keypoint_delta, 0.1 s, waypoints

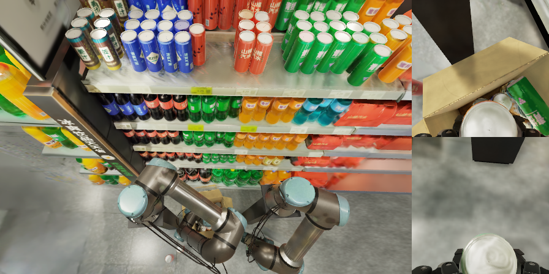R 374 1880 -60, -4 97 26, 99 0 15, 57. L -55 1643 139, -24 97 9, 35 0 94, 57. Camera 2001, 0 89 45, 100 0 0

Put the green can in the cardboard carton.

R501499499538500505459500495 L495562500491501464518501539
